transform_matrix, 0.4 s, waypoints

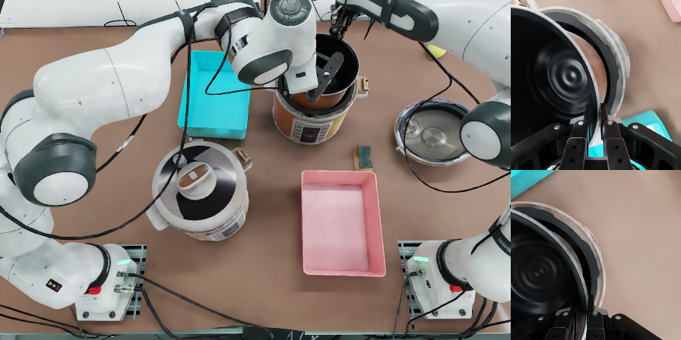R 637 -212 302, -2 0 -100, 81 -59 -1, 12. L 466 -84 310, 21 -17 -96, -78 57 -27, 12. Camera -35 32 1047, 33 1 -94, -1 -100 -2
right matrix: 0.590 0.807 -0.018 0.637 0.807 -0.590 -0.004 -0.212 -0.014 -0.012 -1.000 0.302; gripper: 0.012
left matrix: -0.592 -0.779 0.208 0.466 -0.806 0.567 -0.171 -0.084 0.015 -0.269 -0.963 0.310; gripper: 0.012

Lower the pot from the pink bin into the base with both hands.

right matrix: 0.588 0.809 -0.001 0.634 0.809 -0.587 -0.019 -0.215 -0.016 0.010 -1.000 0.244; gripper: 0.000
left matrix: -0.583 -0.786 0.206 0.461 -0.812 0.558 -0.172 -0.087 0.020 -0.267 -0.963 0.247; gripper: 0.000
